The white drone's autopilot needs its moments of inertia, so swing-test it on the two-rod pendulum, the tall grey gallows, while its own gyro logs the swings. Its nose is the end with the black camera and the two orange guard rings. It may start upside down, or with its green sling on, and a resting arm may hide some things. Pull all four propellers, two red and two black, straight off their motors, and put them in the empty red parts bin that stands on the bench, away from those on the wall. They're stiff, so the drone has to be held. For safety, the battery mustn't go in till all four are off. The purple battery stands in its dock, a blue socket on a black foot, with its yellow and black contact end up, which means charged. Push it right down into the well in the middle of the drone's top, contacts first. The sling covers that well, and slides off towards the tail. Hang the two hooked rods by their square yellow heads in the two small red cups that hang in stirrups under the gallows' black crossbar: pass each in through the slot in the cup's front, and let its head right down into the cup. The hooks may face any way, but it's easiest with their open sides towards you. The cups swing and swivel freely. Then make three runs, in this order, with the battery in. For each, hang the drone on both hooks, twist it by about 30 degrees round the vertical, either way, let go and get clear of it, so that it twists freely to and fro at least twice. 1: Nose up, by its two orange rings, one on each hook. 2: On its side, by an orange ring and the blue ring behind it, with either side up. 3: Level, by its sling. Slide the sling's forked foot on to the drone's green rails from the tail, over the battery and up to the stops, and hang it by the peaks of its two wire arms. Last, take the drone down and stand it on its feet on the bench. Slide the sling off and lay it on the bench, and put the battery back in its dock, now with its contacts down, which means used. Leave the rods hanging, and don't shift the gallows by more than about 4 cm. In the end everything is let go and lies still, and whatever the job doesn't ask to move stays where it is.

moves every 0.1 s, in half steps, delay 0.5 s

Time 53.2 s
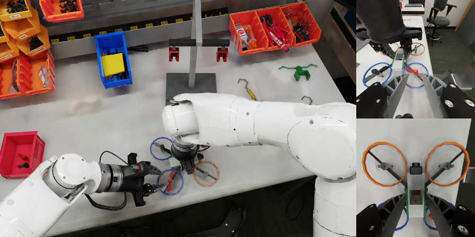C562 R502726330500600499524499403039e562609299 L488714312572567517523500403028e412627232

L513522505
L516524502
L510514500
L508512500
L508512502
L510512500
L510512500
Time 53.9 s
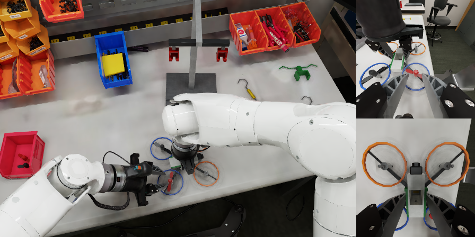C562 R502726330500600499524499403039e562609299 L490716312572567517523500403028e412627234

L510512500
L508512500
L504508501500502498472
L502502500500502498472
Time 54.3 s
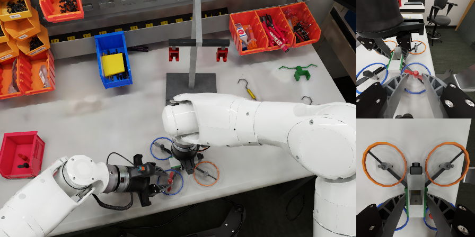C562 R502726330500600499524499403039e562609299 L492719313572568517523500403028e413627237

L500500502500500500486
L500500500500500500487
L498500500500500500487
L498500500500500500487
